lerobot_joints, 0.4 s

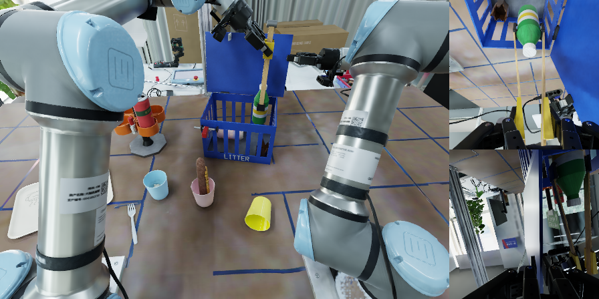R joints 61 -51 62 -8 -21 8, 675 -305 331, 15 99 2, -97 14 20, 13. L joints -112 -125 -51 -84 46 256, 592 -205 390, -15 -69 -70, 98 -21 0, 43. Camera -144 -25 651, 73 -3 -68, -6 -100 -2
{"right_j1.pos": 61.0, "right_j2.pos": -51.0, "right_j3.pos": 61.7, "right_j4.pos": -8.1, "right_j5.pos": -21.2, "right_j6.pos": 7.5, "right_grip.pos": 16, "left_j1.pos": -111.9, "left_j2.pos": -124.5, "left_j3.pos": -51.3, "left_j4.pos": -84.1, "left_j5.pos": 46.1, "left_j6.pos": 255.7, "left_grip.pos": 51}

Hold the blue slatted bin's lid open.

{"right_j1.pos": 61.0, "right_j2.pos": -51.0, "right_j3.pos": 61.7, "right_j4.pos": -8.1, "right_j5.pos": -21.2, "right_j6.pos": 7.5, "right_grip.pos": 15, "left_j1.pos": -108.9, "left_j2.pos": -126.9, "left_j3.pos": -30.2, "left_j4.pos": -106.7, "left_j5.pos": 45.3, "left_j6.pos": 258.5, "left_grip.pos": 3}
